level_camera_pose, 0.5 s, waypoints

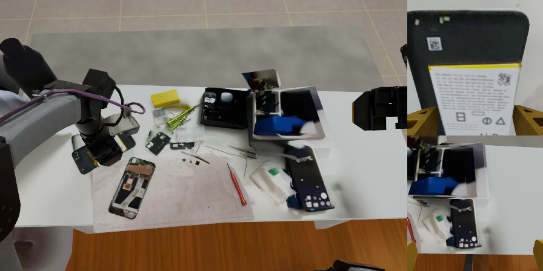R 335 411 252, -2 88 47, 100 0 5, 93. L -229 703 299, -2 100 0, 59 1 -81, 58. Camera 719, 4 90 44, 100 -4 0
R584603313498588547600500505093 L443676325498600500559501419058

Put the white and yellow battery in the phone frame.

L445665321500600499566499425053
